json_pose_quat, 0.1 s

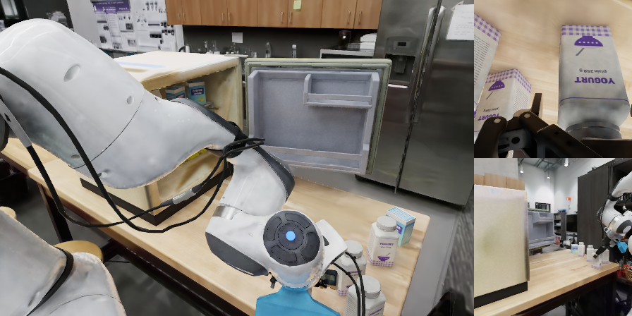R 353 -193 81, 56 11 -82, -19 98 0, 88. Camera -130 -322 622, 78 44 -44, 47 -88 -4
{"arm": {"position": [0.353, -0.193, 0.081], "rotation": [0.299, -0.090, 0.950, 0.028], "gripper": 0.088}}

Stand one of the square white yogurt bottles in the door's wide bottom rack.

{"arm": {"position": [0.351, -0.191, 0.081], "rotation": [0.299, -0.090, 0.950, 0.029], "gripper": 0.087}}
